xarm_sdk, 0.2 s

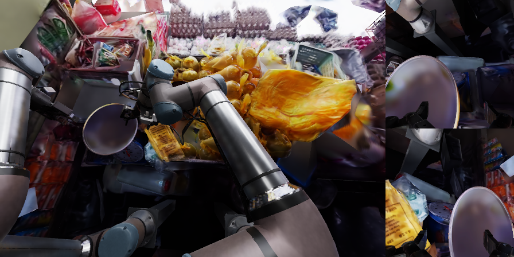R 444 254 253, -27 53 -80, -3 83 56, 87. L 443 549 267, -26 -37 -89, 1 92 -38, 87. Camera 212 -31 817, 37 5 -93, 5 -100 -4
right.set_servo_cartesian([444.1, 253.6, 252.8, 145.1, -11.8, -169.5])
right.set_gripper_position(846)
left.set_servo_cartesian([443.4, 549.2, 266.8, -156.8, -13.3, 173.4])
left.set_gripper_position(846)

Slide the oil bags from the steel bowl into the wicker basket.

right.set_servo_cartesian([445.0, 253.6, 255.0, 145.0, -11.8, -169.6])
left.set_servo_cartesian([443.5, 549.2, 268.3, -156.8, -13.4, 173.6])
left.set_gripper_position(850)
